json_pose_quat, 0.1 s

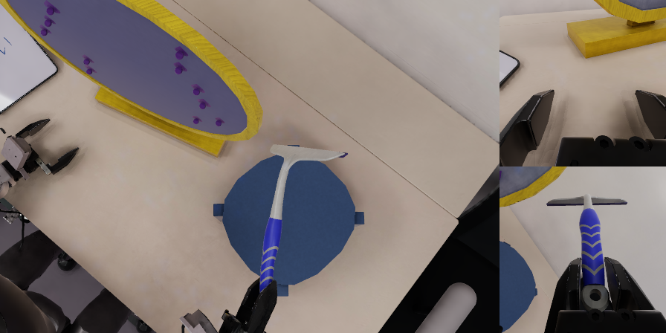R 335 -341 369, 97 23 8, 5 -50 86, 23. L 307 195 27, 96 -12 -25, -14 -99 -5, 86. Camera 326 -310 1189, 16 12 -98, 62 -78 1
{"right": {"position": [0.335, -0.341, 0.369], "rotation": [0.290, 0.544, 0.406, 0.674], "gripper": 0.023}, "left": {"position": [0.307, 0.195, 0.027], "rotation": [0.023, 0.789, -0.070, 0.610], "gripper": 0.086}}

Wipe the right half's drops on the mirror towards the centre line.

{"right": {"position": [0.330, -0.339, 0.401], "rotation": [0.319, 0.478, 0.485, 0.659], "gripper": 0.000}}
